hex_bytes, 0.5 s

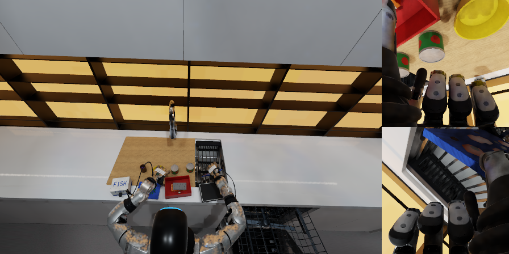R 178 924 504, 21 89 40, 50 25 -83, 35, tips -7 -71 143, -6 -121 144, 3 -82 91, 19 -84 92, 32 -91 85. L -131 849 411, 18 98 5, 34 -11 94, 65, tips -9 62 141, -9 144 141, 6 89 85, 19 95 84, 32 100 78. Camera 963, 2 71 71, 100 -3 0

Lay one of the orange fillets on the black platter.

8FA7BD5647FC80580481180080080080080080080080080080080080080080080063F7F1A06A526E34F43CD800800800800800800800800800800800800800800800
